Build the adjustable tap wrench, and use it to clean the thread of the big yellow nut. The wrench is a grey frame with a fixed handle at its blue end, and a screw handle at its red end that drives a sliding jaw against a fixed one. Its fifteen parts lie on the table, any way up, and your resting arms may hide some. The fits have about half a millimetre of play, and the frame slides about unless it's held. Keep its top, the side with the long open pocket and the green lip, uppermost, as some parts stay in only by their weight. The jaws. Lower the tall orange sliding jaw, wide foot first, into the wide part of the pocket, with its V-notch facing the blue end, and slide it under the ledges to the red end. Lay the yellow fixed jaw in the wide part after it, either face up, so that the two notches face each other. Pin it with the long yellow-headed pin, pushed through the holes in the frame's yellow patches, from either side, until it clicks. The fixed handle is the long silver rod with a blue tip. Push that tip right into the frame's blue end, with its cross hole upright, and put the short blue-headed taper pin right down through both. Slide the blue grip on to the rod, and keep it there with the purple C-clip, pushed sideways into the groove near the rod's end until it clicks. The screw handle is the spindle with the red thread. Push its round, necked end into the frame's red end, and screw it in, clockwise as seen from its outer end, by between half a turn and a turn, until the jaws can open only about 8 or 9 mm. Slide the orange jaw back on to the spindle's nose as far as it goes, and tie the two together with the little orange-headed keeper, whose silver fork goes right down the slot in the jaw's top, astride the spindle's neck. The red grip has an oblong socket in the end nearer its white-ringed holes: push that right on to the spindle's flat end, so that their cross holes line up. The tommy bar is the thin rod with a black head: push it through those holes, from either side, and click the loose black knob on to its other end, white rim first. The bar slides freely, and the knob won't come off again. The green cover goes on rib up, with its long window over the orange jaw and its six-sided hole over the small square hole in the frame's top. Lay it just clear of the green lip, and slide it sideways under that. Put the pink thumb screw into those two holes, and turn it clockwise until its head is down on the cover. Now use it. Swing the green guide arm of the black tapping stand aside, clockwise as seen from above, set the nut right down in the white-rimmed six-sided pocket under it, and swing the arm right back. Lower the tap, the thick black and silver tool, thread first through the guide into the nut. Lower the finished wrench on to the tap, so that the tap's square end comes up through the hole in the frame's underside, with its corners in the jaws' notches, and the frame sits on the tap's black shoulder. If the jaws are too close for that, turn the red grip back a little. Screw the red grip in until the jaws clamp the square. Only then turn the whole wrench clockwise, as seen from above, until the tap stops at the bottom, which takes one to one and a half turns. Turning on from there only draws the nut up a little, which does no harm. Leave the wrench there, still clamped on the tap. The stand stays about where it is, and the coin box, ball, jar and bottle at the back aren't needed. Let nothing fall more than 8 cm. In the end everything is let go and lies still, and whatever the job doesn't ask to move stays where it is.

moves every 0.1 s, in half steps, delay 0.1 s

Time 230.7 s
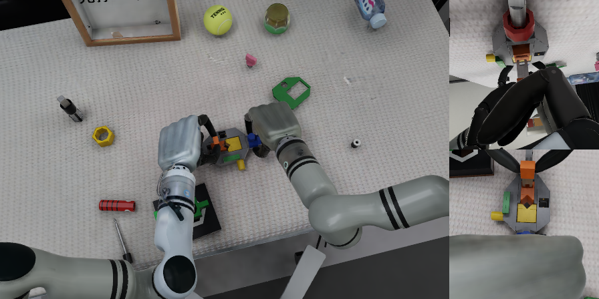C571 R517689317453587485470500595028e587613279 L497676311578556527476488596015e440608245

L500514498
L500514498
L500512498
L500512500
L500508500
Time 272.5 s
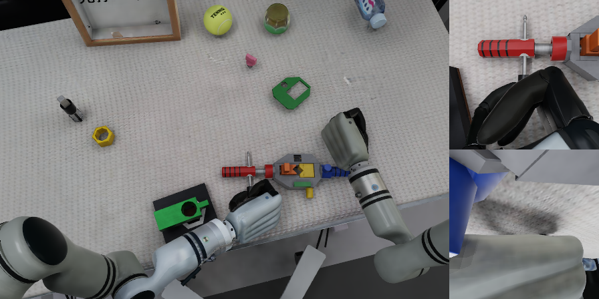C571 R574691327551571549431500572016e596621270 L515690289489586549599509505014e446603253

R499472498500500500508
R499448498
R503450505494500509500
R503468505486500517500
R505482505481500520500
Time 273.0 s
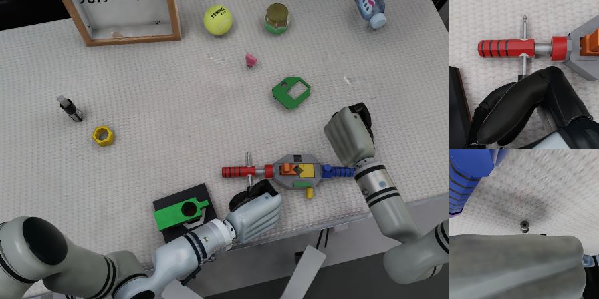C571 R574684326547575546431499572022e600614275 L515690289489586549599509505014e446603253

R501492504476498523500
R503496505476498523500
R503494505476500523500e539442510
R503496503476500523500e538442505
R503498503475498525500
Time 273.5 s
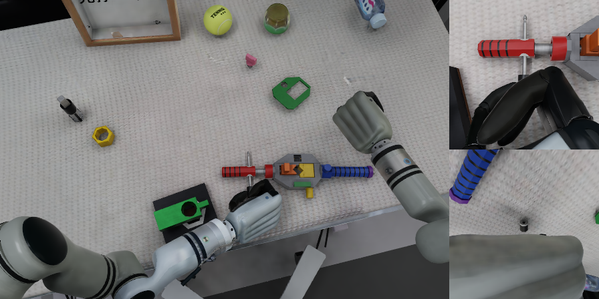C571 R574682327528592527431499572023e608599279 L515690289489586549599509505014e446603253

R505498503475498525500
R505496503476498523500
R503498503476498523500
R503498503476498523500
R505498503476498521500
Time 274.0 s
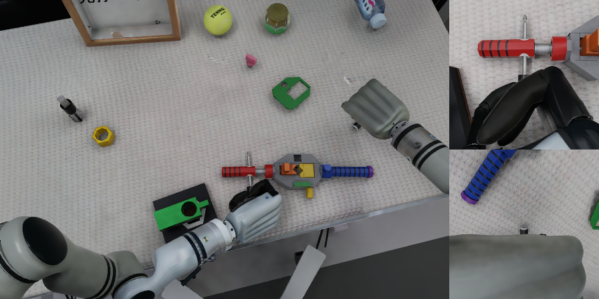C571 R574682327503600504431499573023e615586279 L515690289489586549599509505014e446603253

R507498504476498521500
R505500503478498521500
R507500504478498521500
R504502501487496511500
R508502502
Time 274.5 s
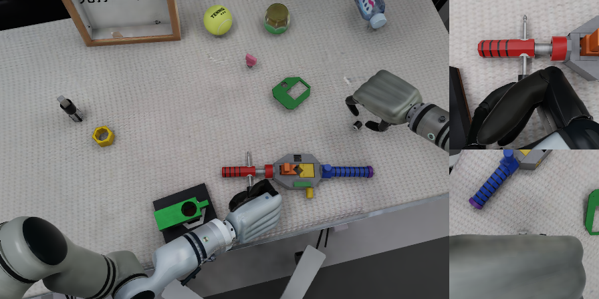C571 R574682328480597483431499573023e618580278 L515690289489586549599509505014e446603253

hold
hold
hold
R500522498
R500542500
R499546496
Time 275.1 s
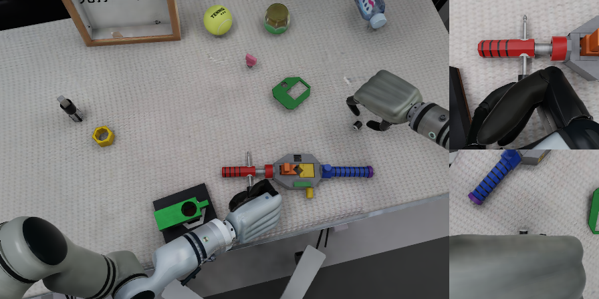C571 R575685328481597483431500572023e618582278 L515690289489586549599509505014e446603253

R499538498
R498524500502500500489
R498512500502500500489
R498504500500500500481
R498500500500500500485
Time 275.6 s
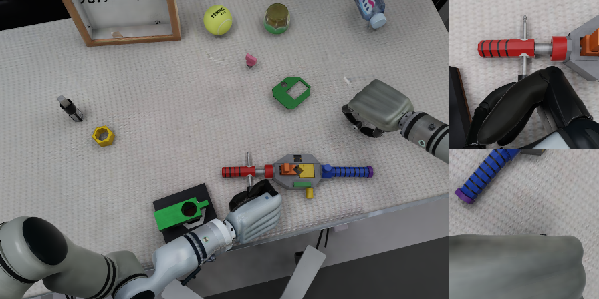C571 R575692328481597483431499572016e617589278 L515690289489586549599509505014e446603253

R500500500500500500491
R500498500500500500491
R498498501500500500491
R498488500
R500478500
R501464502
R501456504
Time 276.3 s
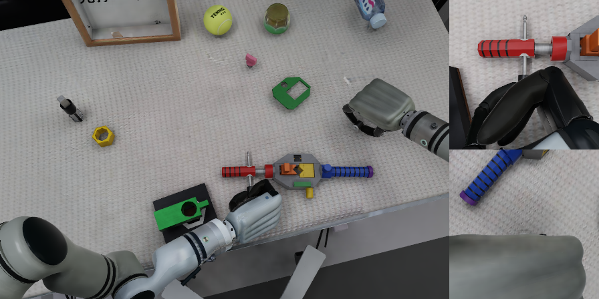C571 R575689327481597482430500572014e617587278 L515690289489586549599509505014e446603253

R501470504
R501490504
hold
hold
R482500500500486498491
R466498498500470498491
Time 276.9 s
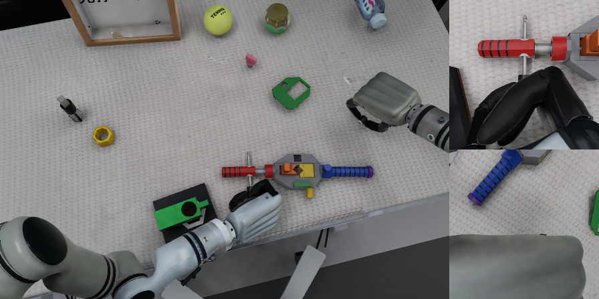C571 R574684328482597482429500571014e617582279 L515690289489586549599509505014e446603253

R445498497503466497491
R433502496503470495491
R434502494500476498491
R437502495500480498491
R433502496500480498491
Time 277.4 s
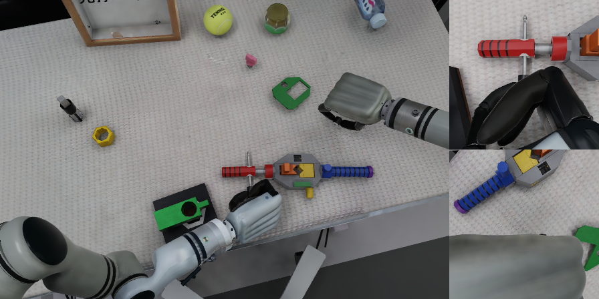C571 R560684327488597480414501552014e610582283 L515690289489586549599509505014e446603253

R429500495500480498491
R429500495502480499491
R428502493500480498491
R428504491500482498491
R430504491502480499491
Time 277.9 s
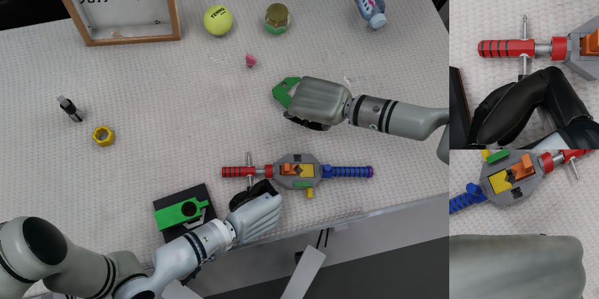C571 R542685326494597478407502536014e600583287 L515690289489586549599509505014e446603253

R429506489500480498491
R431504489500480498491
R435506486500478498491
R444508486502478499491
R454508487502482499491
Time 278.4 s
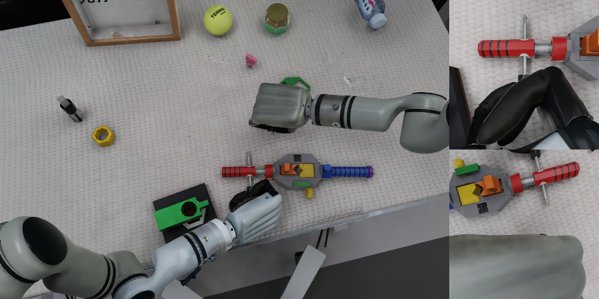C571 R525686323499598478402503520013e588585290 L515690289489586549599509505014e446603253

R464506489500486498491
R475504494500490498491
R480506491502488500491
R484508488500488500491
R487508486500488498491
